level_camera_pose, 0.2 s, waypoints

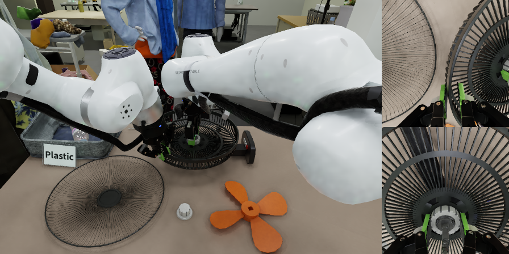R 18 492 661, 0 100 0, -27 0 -96, 48. L -74 469 549, 18 96 21, 63 -28 73, 21. Camera 570, 1 56 83, 100 -2 0
R504623415500600500473500404048 L481617387518596521563472573021

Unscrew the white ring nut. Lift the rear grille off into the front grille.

R504623415501600500473500404007 L481617387518596521563472573000
